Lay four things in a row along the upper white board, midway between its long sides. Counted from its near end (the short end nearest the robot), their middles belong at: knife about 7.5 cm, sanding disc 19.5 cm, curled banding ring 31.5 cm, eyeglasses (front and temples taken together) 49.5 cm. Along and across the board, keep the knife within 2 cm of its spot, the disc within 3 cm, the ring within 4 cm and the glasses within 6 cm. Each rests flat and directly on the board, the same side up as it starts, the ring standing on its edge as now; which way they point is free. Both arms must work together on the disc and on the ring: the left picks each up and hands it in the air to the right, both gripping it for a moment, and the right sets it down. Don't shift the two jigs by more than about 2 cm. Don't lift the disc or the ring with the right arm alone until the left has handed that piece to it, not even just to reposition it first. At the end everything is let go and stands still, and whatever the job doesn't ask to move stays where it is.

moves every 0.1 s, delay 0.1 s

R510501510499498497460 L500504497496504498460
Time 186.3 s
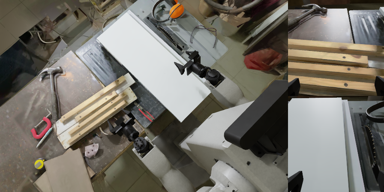C578 R555755356435537566572503570089e661739238 L466750275436536568573502568089e577740161

R522504521499495494460 L499510492492508497460
R525502526500495493465 L498509490492509498460
R525502526500495493485 L495509488492508499478
R521504522499493494500 L498510491492509498494
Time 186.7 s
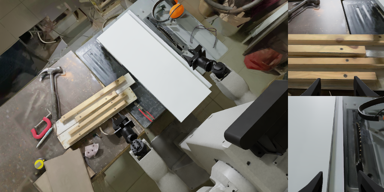C578 R563754364434543561567498574039e667739246 L467753273446545571581504559033e571739156

R525505525499493493500 L498510491492509498500
R519505519500496494500 L496507492494505499500
R519503520500496494500 L496507492494505499500
R520505519498494494500 L499510492493507497500
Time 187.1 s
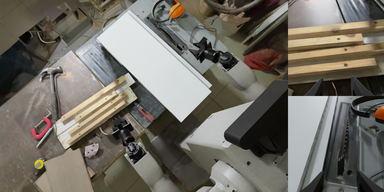C578 R571756372434549557562494578039e675738257 L467755271454552572586506551033e563738150

R525505525498494493500 L498511490492509497500
R523502524501497493500 L494507492494506499500
R518502519500495494500 L494506492494505499500
R519505519498494494500 L497509492493507498500
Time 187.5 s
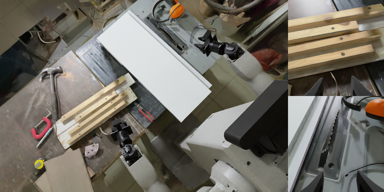C578 R579757380434555551556491582039e682735267 L468758269463559572591506542033e555736145

R527506526498494493500 L498510491492509498500
R523502524500497494500 L494507491493506500500
R519501520500496494500 L495506492494505499500
R519504519498494494500 L497509492493507497500
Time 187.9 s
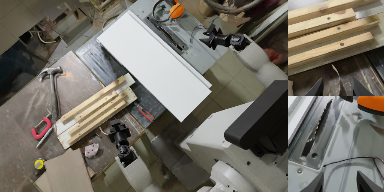C578 R587758389436561546550488586039e689730278 L467760266472566570595506532033e545733140

R526506526498494493500 L497511491492509497500e462484483
R523501524501497494500e519481527 L493506492494505500500e469486485
R520500521500496495500e518480526 L493506491494505500500
R521503519499493494500 L496509491493507498500
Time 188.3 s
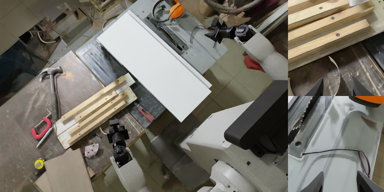C578 R594758397437567540542486590039e696723290 L467763264482573566597505522033e533728135

R530507526498494492500 L498511490492509497500
R523503521500497494500 L492506491494506500500
R520502521500496494500 L492505492494505500500
R520505519499494494500 L496507492493506498500
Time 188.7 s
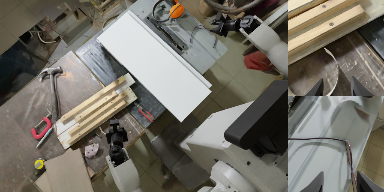C578 R603759405439572534535485592039e701716299 L468766262491578562599502511033e523724132

R523509521499495493500 L497508492493507498500e467482493
R521503522501496494500 L493505492494506499500e468481493
R513501512500497497500 L491503493496503501500
R508506507500498497500 L493501496
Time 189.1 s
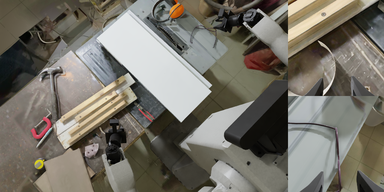C578 R611762412444577530529484594039e703711306 L468768260499583556600500503033e515719130

R505511505499498497500 L497502498
R505513504499497497500 L498502499
R506508505500498498500 L498502498e492493497
R505505506500498498500 L498502498e491492496
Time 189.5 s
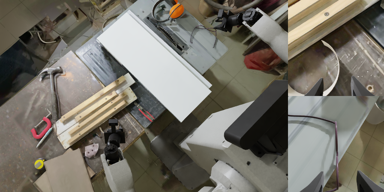C578 R612766412445579527526485595039e703710308 L468768260498582557600499504033e513718130

R504505506500498498500 L497502496
R504505506501498498500 L495501497
R504506504500498498500 L496501498
R504506502 L496501498
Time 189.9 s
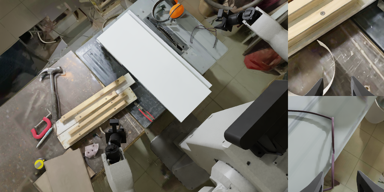C578 R613768414446580526523485596039e703709310 L469768260500583556600498503033e512717130

R503502502 L496501497e493494497
R502500502 L496501497e493494497
R502500502 L496500498
R502500502 L498501499
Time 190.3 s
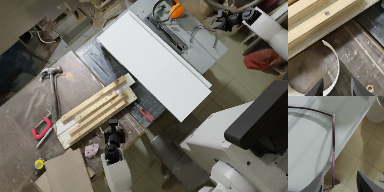C578 R613769414446580526523485596039e702709311 L467768259498583556600500503033e510716129

R501500502 L499502499
R501499501 L499502498
L498502498
L499501499
R502501500
R502501500
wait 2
R486506502 L500506511
R475512505501501500500 L501511521500498500500
R473509506 L500509523
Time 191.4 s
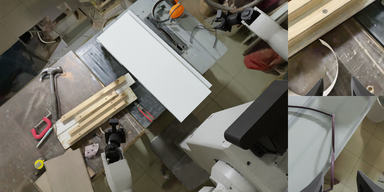C578 R609773414447581525522484596039e701710312 L469772262499584555600499503033e510717131

R482508507 L498509515e497508512
R491512506 L497512507500499500500e495502506
R495515504 L495513502
R495512502 L498510503500499501500
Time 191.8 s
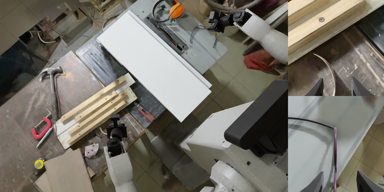C578 R604776416447581527523483596039e696713315 L469776266498583555600499505033e510721136

R495509502500501500500 L499507503
R497507502 L500506502e495498500
R499506502 L499506501e493496499
R500507501 L499506500
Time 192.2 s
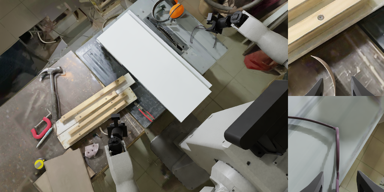C578 R603779416447581527523483596039e694715315 L469779267497583556600499506033e510721136

R499509501 L497506499
R499509500 L498506500
R499505501 L498503500
R500501501500501500460 L498501500500499500467e493495499
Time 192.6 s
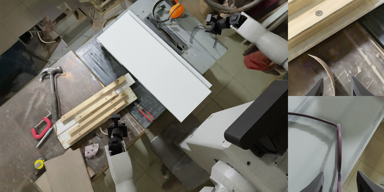C578 R603783416447581527523484596039e693716315 L469781267498583555600499506033e508720136

R500500502500501500460 L499500501500500500467e493495499
R499499501500500500476 L499500499500501500482
L498500499500500501494
L499500500500500500494
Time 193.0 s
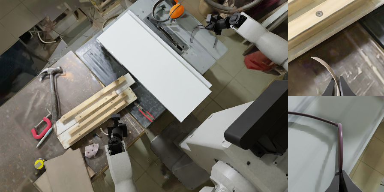C578 R603783416447581527523484596003e693715315 L469781267498583556600499506006e507719136

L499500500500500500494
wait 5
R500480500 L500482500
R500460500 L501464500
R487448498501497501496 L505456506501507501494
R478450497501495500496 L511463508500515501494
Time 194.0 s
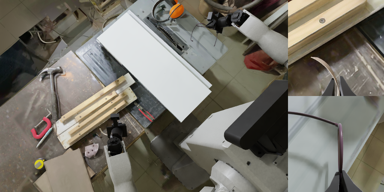C578 R602774416447581527524484596003e694714316 L469773267498583556600499505005e505717135

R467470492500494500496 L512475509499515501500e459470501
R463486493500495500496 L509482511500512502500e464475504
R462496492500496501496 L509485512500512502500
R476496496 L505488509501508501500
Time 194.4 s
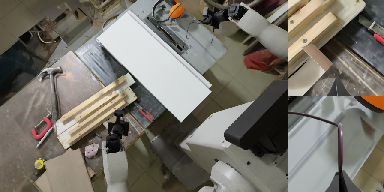C578 R588763412446581522515484597003e693711321 L476765271510584554599498484000e492708135

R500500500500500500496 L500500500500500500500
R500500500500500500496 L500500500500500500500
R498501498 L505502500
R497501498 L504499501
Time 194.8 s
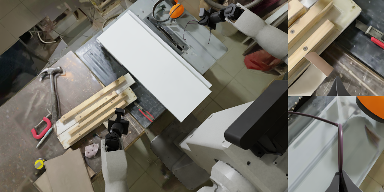C578 R586763412445580522515484597003e691712322 L476764272511583554598499482000e490707136

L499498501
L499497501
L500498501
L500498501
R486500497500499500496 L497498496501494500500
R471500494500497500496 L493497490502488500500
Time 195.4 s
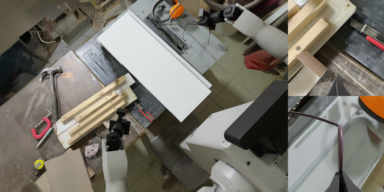C578 R585763412445581522515484598003e690712323 L476763272511583555598499482000e491707136

R465498494500496501496 L496501486502487499500
R465496496501497501496 L506509484501489497534e519501484
R465495497501497501496 L504507487502489498534e517500486
R462494497501497501496 L497502487502488499526
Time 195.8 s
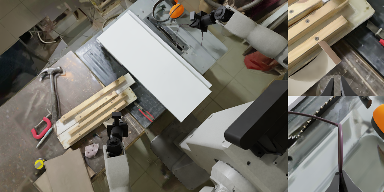C578 R570763408444581519509484598003e683716326 L473763267500581559600498502027e498709131

R473496499 L495500491501491500507
R473497498500498501496 L500503493501492498500e511501493
R469498497500497500496 L499504492502490498500e511499492
R462499494500496500496 L493503489502488500500
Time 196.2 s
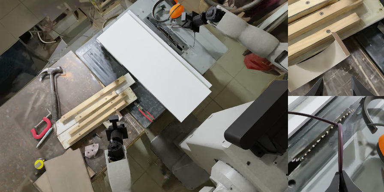C578 R559764407444581516505484599003e675719330 L469762264490579560598499517033e504710128

R471494498 L496502491501492500500
R472494497500498501496 L499502494502492498500e510501495
R469498496500497500496 L495502494502490499500e508500495
R463499494500496500496 L490502491502488500500
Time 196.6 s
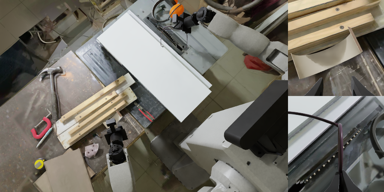C578 R547764404443581514501483599003e666721333 L466763261482578560595498531033e509712126

R471495497 L493501494501492500500
R472496497500498501496 L497502496502491499500e507502498
R468498496500497501496 L495503496502489499500e505501498
R463498495500497500496 L489502493502488500500
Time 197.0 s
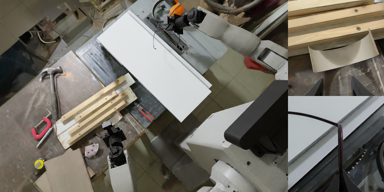C578 R535764402443581512497483599003e657723335 L462763259472577558589498545033e513713125

R471495496 L493501496502492500500
R471496495500497501496 L495502497502492499500e505503500
R468498495500496501496 L492503496502490499500e503502500
R463499495500496500496 L488503494502488500500
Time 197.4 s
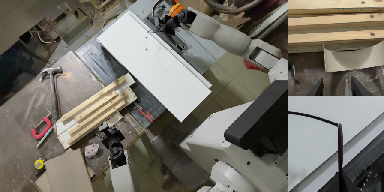C578 R524764400443581509493484598003e647724337 L458763257465575556582496557033e516715126

R470495495 L491502496502491500500
R469494494500497502496 L499502499501496499500e496497499
R467498494500497501496 L502501500e485488495
R463501494500496500496 L498499499
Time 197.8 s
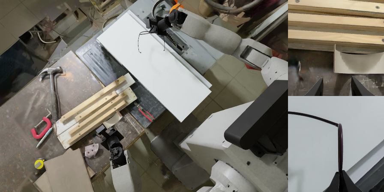C578 R511763398442581507489483598003e637724339 L457765256462575554577494563033e517716126

R471497495 L496498499
R470497494500497501496
R467501494500497501496 Le489490496
R465503495500497500496 Le486488496
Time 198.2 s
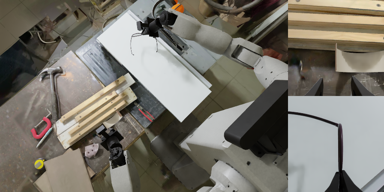C578 R501763395441581505485484598003e628724339 L455764256460574554577496563033e514714125

R471500494500497501496
R479505495500497501496
R487512497
R491515499500499499496 Le493493498
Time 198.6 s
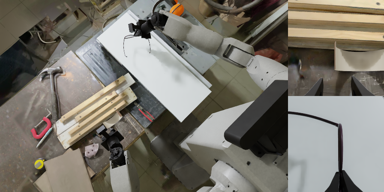C578 R490765393440580502482483597003e618724339 L456764255461575553578496563033e511710124

R493513499 Le491492498
R493509498500499500496
R494503499
R497503499
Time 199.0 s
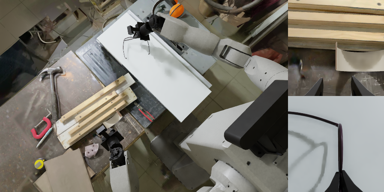C578 R489771393442581502481484597003e615724338 L456764255460575553578496563033e509709123

R498505500
R499507500 Le494495499
R500509499 Le493494499
R500508499
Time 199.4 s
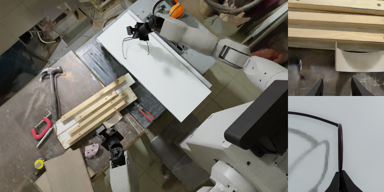C578 R488772394441581502481483597003e614724338 L456764255460575553577496563033e509709123

R500506499
R499503499
R499501499
hold
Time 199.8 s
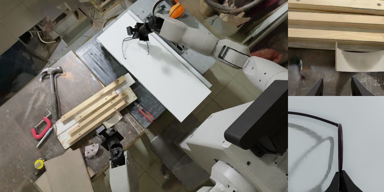C578 R488773394441581502481483597003e614724338 L455764255460575553577496563033e507708124

R500502499
R500502499
R500502499
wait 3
R501500499500499500534 L495511507
R501500500500500500534 L489522515
R501487500500500500526 L485522516
R501476500499500500506 L485513514502500501500
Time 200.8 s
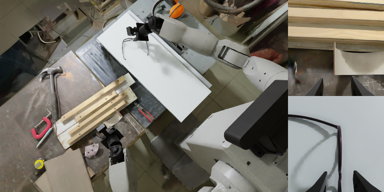C578 R488772393441581502480483597036e614724338 L453772259461576552578496563033e506711127

R500471500 L491509511
R501479504 L494507506
R501481505 L497506505
R501484502 L499505504
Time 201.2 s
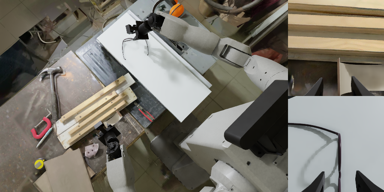C578 R488764393441581501480484597036e615723339 L450774262461574554578496563033e505714131

R501485501 L498503504
R500487501 L497503503
R500488502 L498503502
R501489502 L499503502
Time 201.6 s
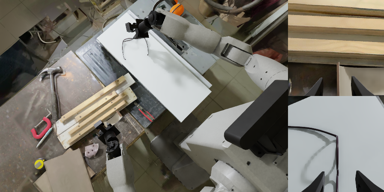C578 R487761392441581501480484597036e616722341 L449775263461574554578496563033e505715132

R501489502 L500503502
R501490502 L500502503
R500491502 L500502502
R500493502 L500501501500500500467
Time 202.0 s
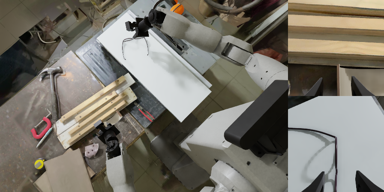C578 R488758392441581501480484597036e616721341 L449776263461574554578496563033e505715133

R500495501 L500501501500500500467
R501497502 L501501501500500500481
R501498501
R501497501
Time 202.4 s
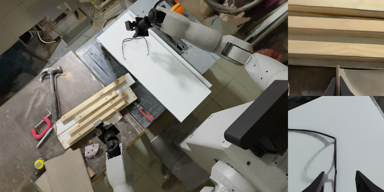C578 R487757392441581501480484597036e616721342 L449776264460574554578496563004e505716133

R501498502
R501498502
R501498501
R501497501
R501497501
R501498502
R501498501
R501498502
R501498501
R501498501
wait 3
R507498488503498499500 L502488499
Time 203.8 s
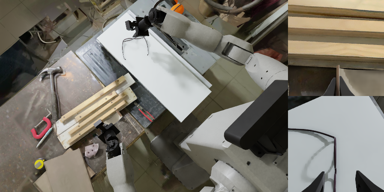C578 R488757393441581501480484597036e618721342 L449776264460574554578496563004e505716133

R514496475507495499500 L504475498
R516497471507494499500 L505469499
R519505468506494497500 L508471503498503499497
R520504468507495497500 L511475507494505498497
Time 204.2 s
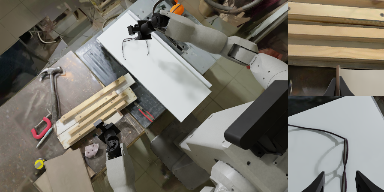C578 R492754383442581504473475593036e625722341 L452768263462576553578496562004e504714132

R520499467508494498500 L509472511494506498497
R514500478505496499500 L504474512498505500497e470482504
R514500478505496498500 L506482515497505500497e466482509
R516499474507495498500 L507487517492507499497
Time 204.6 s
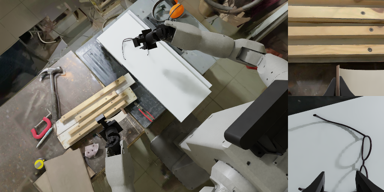C578 R498753373443582507467469589036e633723340 L457762266468581550582497557004e499713134

R518497466508493498500e523503494 L507482524493507499497
R514501476505496498500e515505492 L505482523498505499497e476496520
R514503475504496498500 L507487523497505499497e473493521
R516500472506495498500 L506490520493507499497
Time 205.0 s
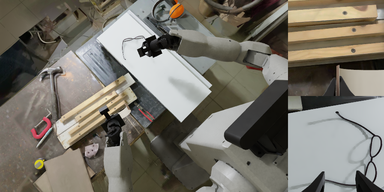C578 R504752362444582512460461583036e641723339 L463760274478587544587497549004e489712143

R518496466508493498500 L503486527493506500497
R514499478505496499500 L506486526498504498497e470489526
R514500478505496499500e513504492 L509489524496506498497e464481528
R516499475507496498500e514504491 L504488524493506500497e458475534
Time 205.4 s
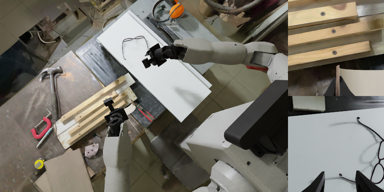C578 R510750352445582516453454575036e647723339 L468760281484591538591498542004e481710152

R518499463506494498500 L505487529491507499497e453470544
R512501471504495498500 L506487527493507499497e455468540
R513499478505496498500 L510487531491508498497e453466548
R515497476507495499500e512503491 L511487534489510497497e449459558
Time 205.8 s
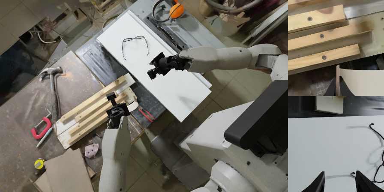C578 R515750340446582517447451569036e652723337 L470759285487593535592499538004e473706158

R517494470508494499500e514505488 L513486539487511497497e445451568
R513501473504496499500 L511486536488510498497e447448565
R510503468503495498500 L513485539487511497497e447443572
R509498469506494498500 L514485541486512497497e446437579
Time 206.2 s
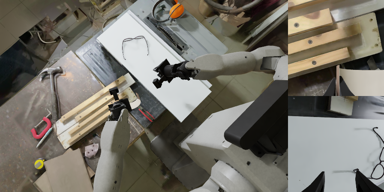C578 R521749329446581522442445560036e656724334 L473759291491595530594498533004e465701167

R509495467508493498500e502509487 L515484543485512497497e446430587
R505494478505496500500e502515479 L513484540486511497497e450431582
R497499473504496501500 L509485534487510499497e454430574
R495505460505493498500 L504485528488508500497e458430566
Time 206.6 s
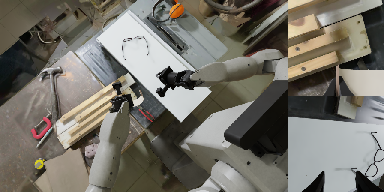C578 R524747320445580526437440550036e655727330 L478758296496597525596497527004e459695176

R492501460507493498500e481517482 L499485523490506501497e461431558
R490492479505496501500e486519476 L496486519492505501497e465433551
R482496478504496501500 L494486516493504501497e469435544
R481506471505494498500 L492487513494503502497e473440538
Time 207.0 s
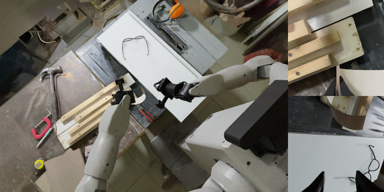C578 R520747308445578529433438540036e649733324 L480758299498598520597497524004e454687184

R477504474506494499500e473520474 L491487510496502502497e477446531
R476496484505496501500e478522466 L490488508497501502497e481453525
R482500483503497500500 L490488507e486462519
R489508478501496497500 L491489506e490471513
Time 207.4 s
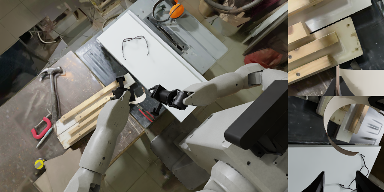C578 R512747300444577531430436531036e641739316 L479758300498599516598499522004e450678190

R489504491502498499500e491513472 L493489507e494481508
R488498498503498501500e494514468 L496490507
R491501492 L499494504
R495508482499497498500 L501498501
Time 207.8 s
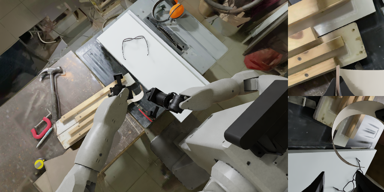C578 R508747298443575534429435527036e638742308 L477754302496599517598500522004e448672193

R494504491e495507482
R493500496502499499500e495507480
R494501495
R497504489 L501498500
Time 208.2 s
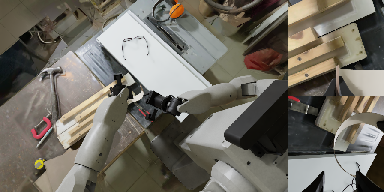C578 R507748298444575535428435525036e636744303 L477754302496599517598500522004e448672193

R499502496
hold
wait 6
R494510500500500501500
R488520501500502503500
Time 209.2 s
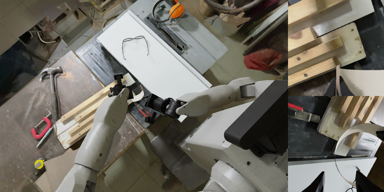C578 R505749295443575534428435524036e635745301 L477754302496599517598500522004e448672193

R488524503499503502500
R489520502498502502500e500506476
R490514504499502502500e499506475
R492512500
